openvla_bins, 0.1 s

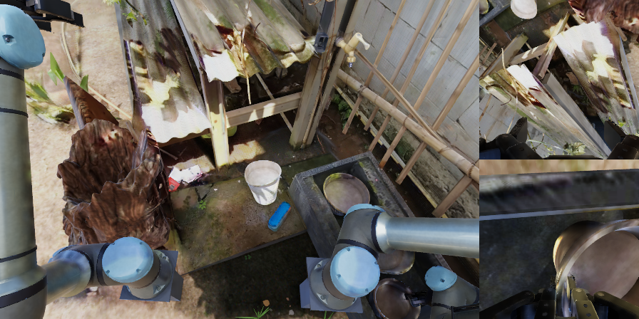R 653 525 1032, -20 38 90, -95 14 -27, 13. L -370 -289 572, 33 -17 93, -95 -4 32, 88. Camera 1269, -1 -55 -83

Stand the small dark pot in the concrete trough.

127 129 130 128 128 128 1 128 128 128 128 128 128 255
